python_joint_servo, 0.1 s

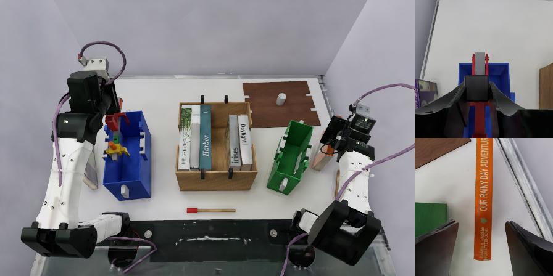R joints -27 66 52 -26 -2 -2, 291 -456 167, 68 -33 -65, -43 -90 1, 56. L joints -3 69 83 -43 -8 -4, 345 310 332, 87 10 -47, 11 -99 -1, 24. Camera -162 15 944, 51 -1 -86, -1 -100 0
right.servo_j([-0.478, 1.156, 0.899, -0.454, -0.027, -0.034])
right.gripper.move(0.056)
left.servo_j([-0.059, 1.204, 1.449, -0.744, -0.146, -0.065])
left.gripper.move(0.024)

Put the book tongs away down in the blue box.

left.servo_j([-0.077, 1.115, 1.259, -0.679, -0.153, -0.071])
left.gripper.move(0.000)
